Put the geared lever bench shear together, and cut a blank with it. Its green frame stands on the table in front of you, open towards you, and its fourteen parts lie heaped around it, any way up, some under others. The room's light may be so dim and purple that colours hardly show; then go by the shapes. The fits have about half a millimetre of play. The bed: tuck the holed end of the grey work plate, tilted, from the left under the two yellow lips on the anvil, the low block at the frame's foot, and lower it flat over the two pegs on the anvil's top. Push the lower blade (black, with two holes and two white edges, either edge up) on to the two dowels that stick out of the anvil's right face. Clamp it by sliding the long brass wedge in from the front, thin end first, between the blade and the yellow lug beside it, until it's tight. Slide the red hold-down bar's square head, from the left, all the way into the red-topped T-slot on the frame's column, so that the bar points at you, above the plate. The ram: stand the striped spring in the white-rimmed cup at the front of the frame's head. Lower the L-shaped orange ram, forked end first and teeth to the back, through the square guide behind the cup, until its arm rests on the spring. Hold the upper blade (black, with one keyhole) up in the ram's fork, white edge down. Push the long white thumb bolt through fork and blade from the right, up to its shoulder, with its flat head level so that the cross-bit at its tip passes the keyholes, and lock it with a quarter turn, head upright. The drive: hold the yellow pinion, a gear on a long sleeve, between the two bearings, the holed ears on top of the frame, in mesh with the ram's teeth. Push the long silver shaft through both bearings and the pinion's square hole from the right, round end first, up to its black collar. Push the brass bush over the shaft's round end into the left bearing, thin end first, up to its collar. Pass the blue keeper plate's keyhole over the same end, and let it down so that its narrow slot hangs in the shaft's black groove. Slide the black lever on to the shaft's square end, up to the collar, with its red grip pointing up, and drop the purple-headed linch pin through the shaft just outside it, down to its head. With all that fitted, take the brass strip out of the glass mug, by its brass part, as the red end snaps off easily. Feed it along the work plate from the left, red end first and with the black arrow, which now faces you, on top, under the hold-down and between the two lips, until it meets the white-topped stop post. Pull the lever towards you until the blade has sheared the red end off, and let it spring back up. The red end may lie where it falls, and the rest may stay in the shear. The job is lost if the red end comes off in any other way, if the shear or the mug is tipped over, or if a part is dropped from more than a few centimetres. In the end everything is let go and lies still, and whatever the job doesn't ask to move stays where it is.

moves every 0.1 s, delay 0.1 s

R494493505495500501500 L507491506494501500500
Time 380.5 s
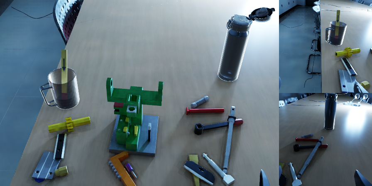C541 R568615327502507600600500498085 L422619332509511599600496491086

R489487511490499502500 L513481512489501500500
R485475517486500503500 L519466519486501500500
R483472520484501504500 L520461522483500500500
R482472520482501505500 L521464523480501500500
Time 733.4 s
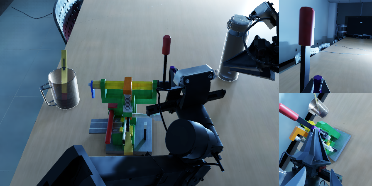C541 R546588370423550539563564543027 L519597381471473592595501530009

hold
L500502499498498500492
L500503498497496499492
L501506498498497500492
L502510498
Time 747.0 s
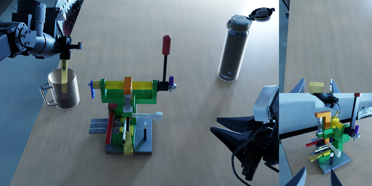C541 R536602345418513556557505582027 L448617430520562576598492481029

L500504500
L500504500
L500504500
L500504500
L500504500
L500503500
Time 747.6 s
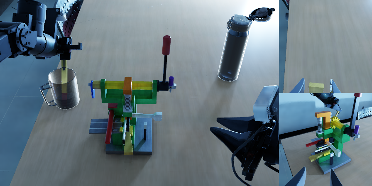C541 R536602345418513556557505582027 L448617430520563575598492481029

hold
hold
hold
hold
L500500500500501500471
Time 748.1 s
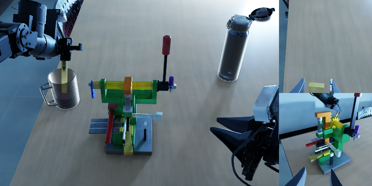C541 R536602345418513556557505582027 L448618430520563575598492481029

L500500500500501500471
L500500500500501500484
L499500500500500500485
L499500500500500500485
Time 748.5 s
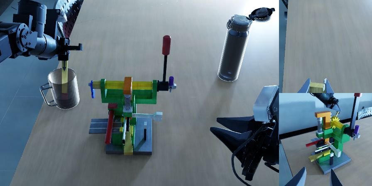C541 R536602345418513556557505582027 L448618430521563575598491480016

L499500500500500500485
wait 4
L499488503501500500490
L499476505502501500490
L500466502507501500490
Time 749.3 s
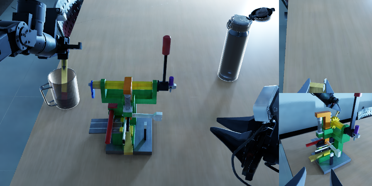C541 R536602345418513556557505582027 L448614431521562575598492480016

L502465497510501500490
L503461496513500499490
L503453497516500499490
L502451495517500499490
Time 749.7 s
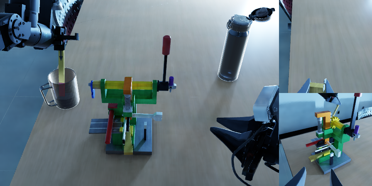C541 R536602345418513556557505582027 L448604429521554581598494479016

L501453493516500499490
L501454491515500499490
L501454490515500499490
L499459488511497497490
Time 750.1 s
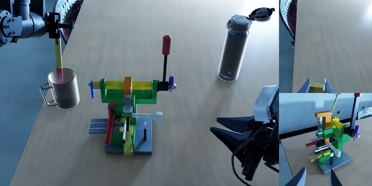C541 R536602345418513556557505582027 L447590426522541589597496478016

L496464486507494495490
L494479485499489493490
L494490484494486491490
L494501483489485489490
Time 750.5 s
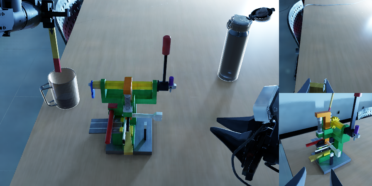C541 R536602345418513556557505582027 L445583421516538591599492486016

L493503483488485489490
L492503483489484489490
L493504482489484489490
L494507482489484489490
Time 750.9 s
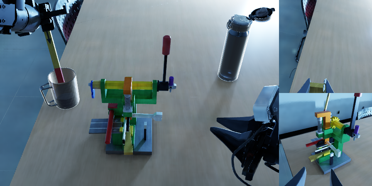C541 R536602345418513556557505582027 L443587415503553585597479510016

L493508482489484489490
L492512483488484489490
L493515483488484489490
L493520483487484490490
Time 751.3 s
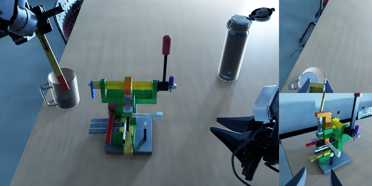C541 R536602345418513556557505582027 L440591408496565576590470531016

L493521483487484490490
L493521483487484490490
L492521483487484490490
L492522483487484490490
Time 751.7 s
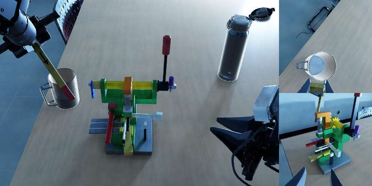C541 R536602345418513556557505582027 L437599402491578562579467552016

L493523482487484490490
L494524482487484490490
L494524482487484490490
L494524482487484490490
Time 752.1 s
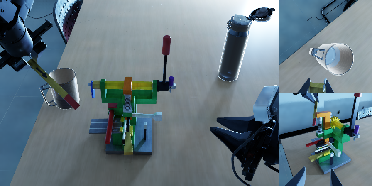C541 R536602345418513556557505582027 L435607396490587549565468569016

L494524482487484490490
L494524482487484490490
L494525481486484490490
L495525481486484490490
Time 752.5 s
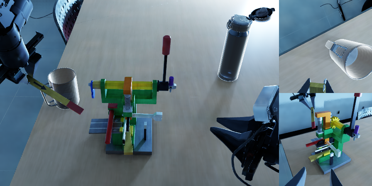C541 R536602345418513556557505582027 L432616390494595531544474586016

L495525480486484490490
L495524480486485490490
L495522481487486491490
L498515486490490493490
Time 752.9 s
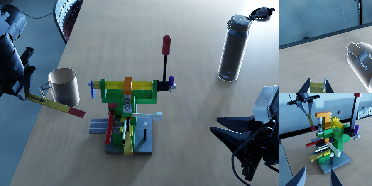C541 R536602345418513556557505582027 L430624384500598517527483595016

L499512488491491494490
L500511488492492495490
L498511488492492495490
L498509489493493496490
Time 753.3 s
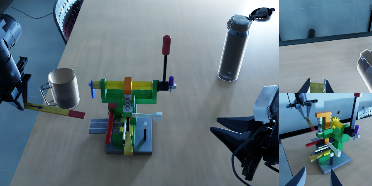C541 R536602345418513556557505582027 L429628380506600508515491599016

L500507491494495497490
L500507491494496497490
L500507491494495496490
L499507490493495496490
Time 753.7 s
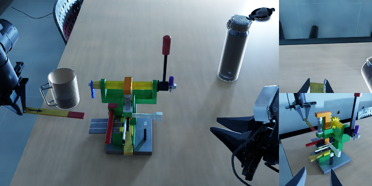C541 R536602345418513556557505582027 L428630379509599504509495599016

L499507491494495497490
L501505492495497498490
L502502494497498499490
L502501495
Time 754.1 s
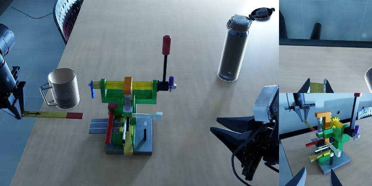C541 R536602345418513556557505582027 L427632377511599501505499600016

L502501495
L502501496
L502501496
L501500496
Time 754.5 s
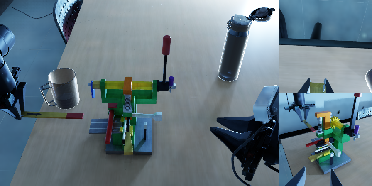C541 R536602345418513556557505582027 L427632377511599500504499600016

L501500497
hold
hold
hold
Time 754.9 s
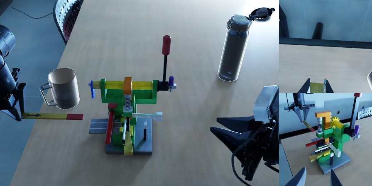C541 R536602345418513556557505582027 L428632376512599499504501600016

L507503500
L514507500499501500490
L518510500
L517511501
L510508502
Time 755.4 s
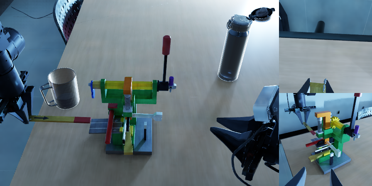C541 R536602345418513556557505582027 L433635375512599497506502600016

L508506503
L508506502499499500490
L509507501
L507505501
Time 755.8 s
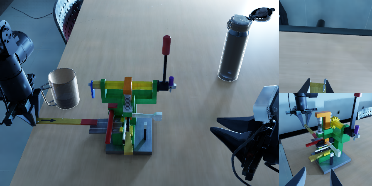C541 R536602345418513556557505582027 L437637375512599497505503600016

L506503501
L506503502
L508503502
L506503502
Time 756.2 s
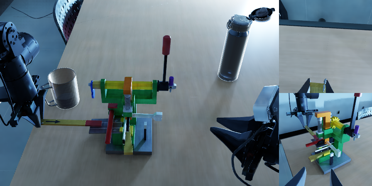C541 R536602345418513556557505582027 L439637375512599496505503600016

L503502502
L500501503
L500501502
L499501502
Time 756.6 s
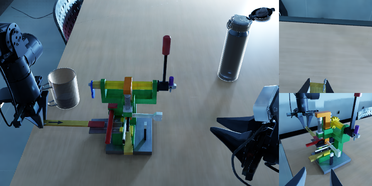C541 R536602345418513556557505582027 L440638375512599497505503600016

L499501502
L500501502
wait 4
L502500500
L505500500
L507501500
L508500500
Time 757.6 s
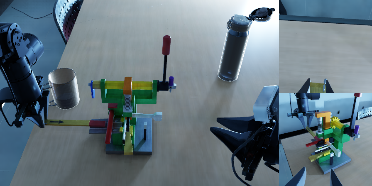C541 R536602345418513556557505582027 L441638375512599497505503600016

L508500499
L508500499
L508500499
L507500499
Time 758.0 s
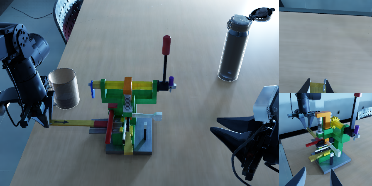C541 R536602345418513556557505582027 L444638376512599497505502600016

L508500499
L508500499
L508500498
L507500498
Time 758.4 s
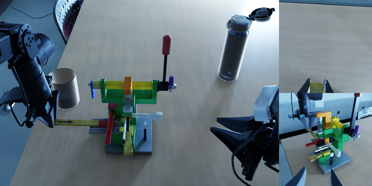C541 R536602345418513556557505582027 L447638376512599497505502600016

L508500498
L508500498
L508500498
L507500498
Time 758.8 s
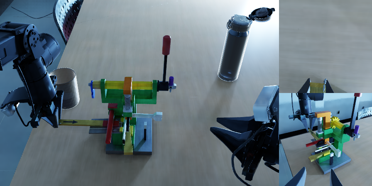C541 R536602345418513556557505582027 L450638376512599498505502600016

L508500498
L508500498
L508500498
L508500498
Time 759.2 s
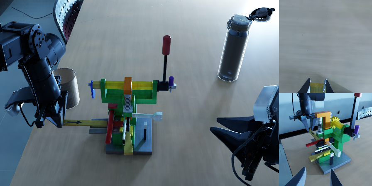C541 R536602345418513556557505582027 L452638375512599497505502600016

L508500499
L509500499
L508500498
L508500498
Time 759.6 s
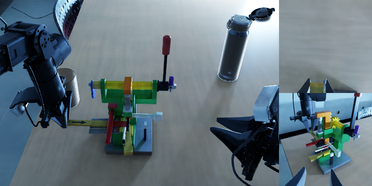C541 R536602345418513556557505582027 L455638375512599497505502600016

L508500499
L509500499
L508500499
L507500499
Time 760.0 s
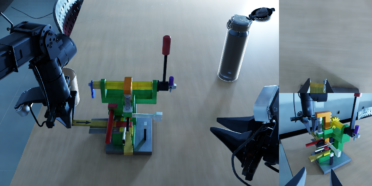C541 R536602345418513556557505582027 L458638375512599497505502600016

L507500499
L508500498
L508500499
L508500499
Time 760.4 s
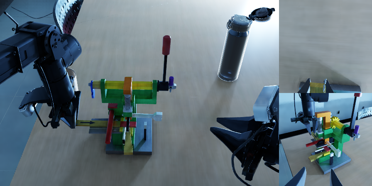C541 R536602345418513556557505582027 L461638375512599497505502600016

L508500499
L509500499
L507500499
L505500499
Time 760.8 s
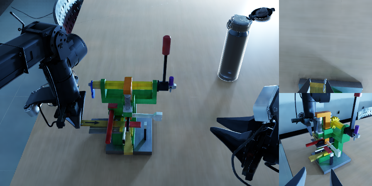C541 R536602345418513556557505582027 L464638375512599497505502600016

L504500499
L504500499
L505500499
L503500499
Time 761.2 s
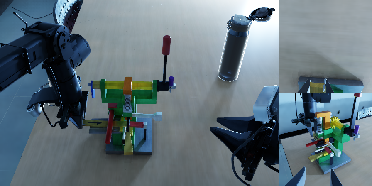C541 R536602345418513556557505582027 L465638375511599497505502600016

L502500499
L502500499
L502500499
L502500499
L502500499
L502500499
L502500500
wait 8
L499500500
L497501500500500501490
L498501500500500501514
L498501500500500501509
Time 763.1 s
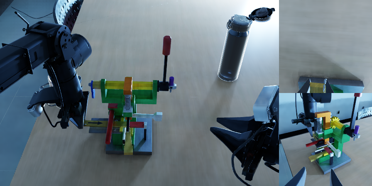C541 R536602345418513556557505582027 L465638375511599497504503600017

L497501500500500501507
L492501500
L490501501500499503500
L492500501
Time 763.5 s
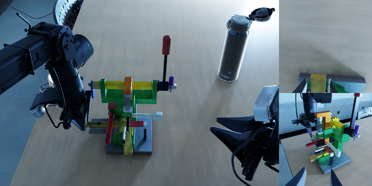C541 R536602345418513556557505582027 L466638374512599497505503600025

R496496505498504499500 L494492501
R492491510496509497500 L496483500
R489485516494514496500 L495476499501501500500
R488485519491517495500 L494475497
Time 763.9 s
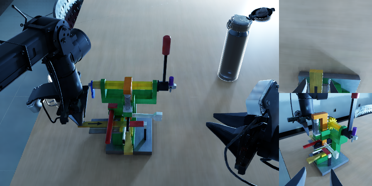C541 R533599348423517562564505577027 L465632375511599498504501600025

R488486520489519495506 L494479494503503500500
R489486520489520495506 L494485491506504501500
R490486520489520495500 L495487492509505500500
R490487521489520495500 L497483495512506499500
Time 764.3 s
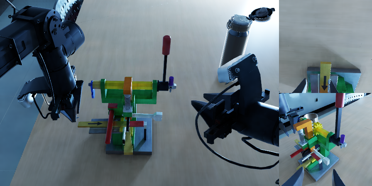C541 R528592355441530575580508560032 L462627372511599502507497600025

R491488520489520495500 L497481493515508499500
R491488520489520495500 L496480490517509499500
R491486519489519495500 L497477488520511499500
R491487519489519495500 L497477488521511499500
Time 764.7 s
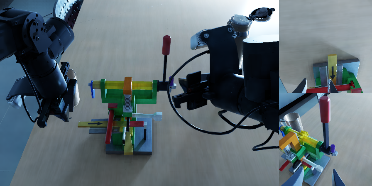C541 R523587363461544581592508539032 L460620366513597518517480596025

R491487518489519495500 L499478488522512499500
R491488517489520495500 L499479488522512499500
R491487516490520495500 L501480488522512499500
R492488515490519495500 L502480488522511500500
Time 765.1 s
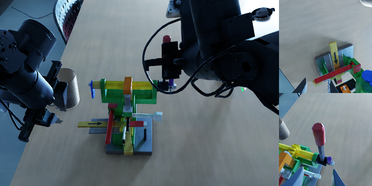C541 R518580371483556581598506517032 L459614359519590539530457585025

R494491515491517495500 L503480487522511499500
R496494514491516495500 L502480487522511499500
R499504515494511496500 L502480487522511499500
R503514516496506497500 L503480487522512500500
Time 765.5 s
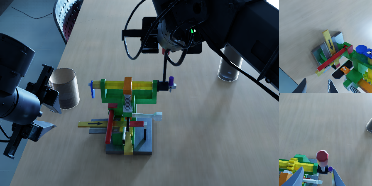C541 R515578377500564577600501499032 L459608352527578556540438568025

R504515517499503499500 L504480487522512499500
R503511517 L503480488521511499500
R501504511 L503485494515507499500
R499502505 L503486495513506499500
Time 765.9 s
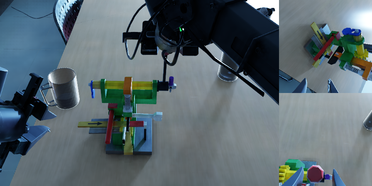C541 R516583383503565576600500496032 L459603346535564568546425547025

L503488494512506499500
L503486493512506499500
L503487496511506499500
L503490498508504500500
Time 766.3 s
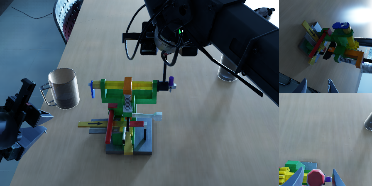C541 R516583383503565576600500496032 L459600344539557572548421537025

R500498501500500500467 L503491498507504500500
R500499501500500500467 L502491497508504499500
R500499500500500500481 L502490497508504499500
R500500499500500500485 L502489497508504499500
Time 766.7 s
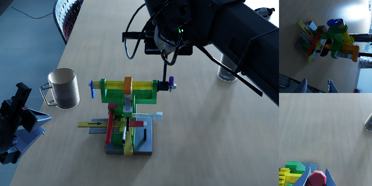C541 R516583384503564576600500496016 L459599342542552574550418528025

R500500499500500500485 L502491499506503499500
R500500500500500500485 L502494501504502499500
L502495502503501499500
L502495502503500499500
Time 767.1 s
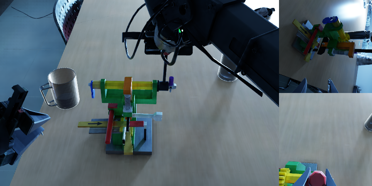C541 R516583384503564576600500496016 L459598341544549575550417525025

L502495503503500499500
L502495503
L501497502
hold
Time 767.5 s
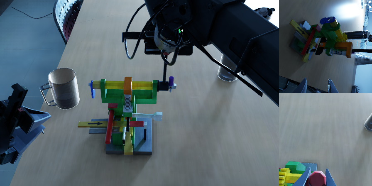C541 R516583384503564576600500496016 L460596341545547576549416523025

hold
hold
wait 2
R500499494505500499490
R499499489509500499490
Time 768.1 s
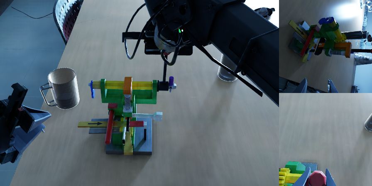C541 R516583383503564577600501496016 L460596341545547576549416522025

R499499485513500499490
R499500482515500499490
R499502481516499499490
R498503481515499499490
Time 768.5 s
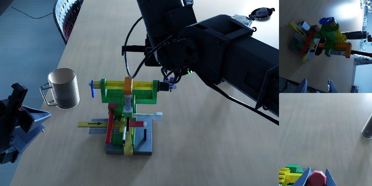C541 R516583377503546588600501496016 L460596341545547576549416522025

R498504482515500499490
R499505482515500499490
R499507482515500499490
R499508482515500498490
